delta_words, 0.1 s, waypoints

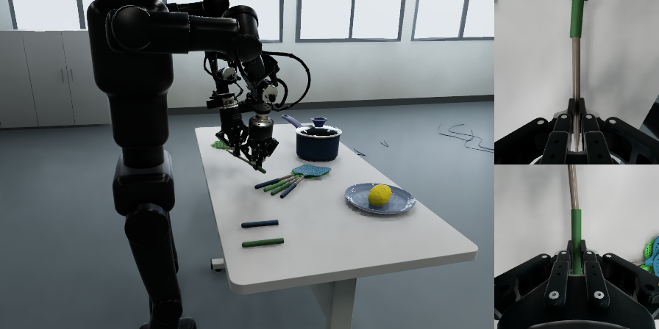R 33 457 1235, -6 97 25, 88 -6 46, 13. L -37 452 1348, 14 99 -9, -84 7 -54, 9. Camera 509, 0 35 94, 100 0 0

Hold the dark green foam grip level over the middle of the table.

R up 1 away 4 ccw 1 close 13 L right 10 up 1 near 2 cw 3 close 9
